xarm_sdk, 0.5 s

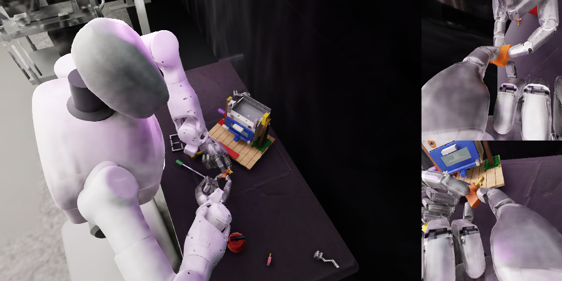R 355 -132 110, 81 58 7, 50 -76 42, 16, tips -47 -82 193, -45 -106 194, -27 -77 96, -7 -80 91, 11 -88 81. L 365 -118 111, -13 -99 -7, 43 1 -90, 20, tips -47 80 192, -46 108 192, -27 77 97, -6 80 92, 12 87 83. Camera 120 -559 1063, 22 52 -83, 92 -40 -1
right.set_servo_cartesian([354.9, -132.1, 109.7, 80.8, -64.9, 133.7])
right.set_gripper_position(142)
right.move_thumb(-46.9, -81.6, 193.1)
right.move_index(-45.2, -106.0, 193.8)
right.move_middle(-27.1, -77.3, 96.4)
right.move_ring(-6.6, -79.8, 91.0)
right.move_little(11.0, -88.0, 81.0)
left.set_servo_cartesian([364.7, -118.4, 110.9, -94.5, 25.4, 170.5])
left.set_gripper_position(179)
left.move_thumb(-46.9, 79.8, 191.9)
left.move_index(-45.9, 108.4, 192.0)
left.move_middle(-27.2, 77.1, 97.2)
left.move_ring(-6.5, 80.5, 92.4)
left.move_little(12.0, 87.3, 83.3)

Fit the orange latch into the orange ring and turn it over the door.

right.set_servo_cartesian([354.9, -132.1, 109.7, 81.0, -64.9, 133.5])
right.set_gripper_position(33)
right.move_thumb(-47.0, -81.5, 193.1)
right.move_middle(-27.0, -77.2, 96.6)
right.move_ring(-6.6, -79.9, 90.9)
right.move_little(11.0, -88.0, 80.9)
left.set_servo_cartesian([369.9, -79.7, 113.9, -94.4, 25.5, 170.5])
left.set_gripper_position(221)
left.move_little(12.0, 87.4, 83.1)
